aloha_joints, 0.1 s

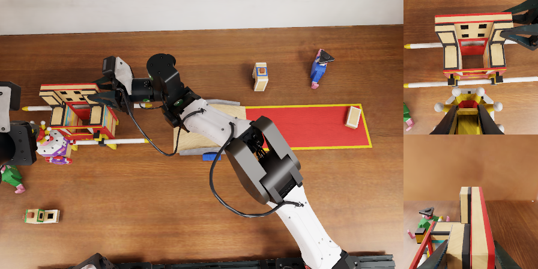R joints 41 145 109 35 -50 -1, 416 273 198, 0 100 -1, 100 0 0, 31. L joints 29 68 78 -66 19 26, 279 343 296, 61 -3 -79, -4 -100 1, 16. Camera 66 30 793, 36 -1 -93, -3 -100 0
[0.501, 1.184, 1.369, -1.149, 0.335, 0.453, 0.17, 0.708, 2.523, 1.899, 0.613, -0.866, -0.025, 0.34]

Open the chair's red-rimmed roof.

[0.329, 1.405, 1.671, -1.180, 0.216, 0.281, 0.00, 0.707, 2.523, 1.899, 0.613, -0.869, -0.023, 0.00]
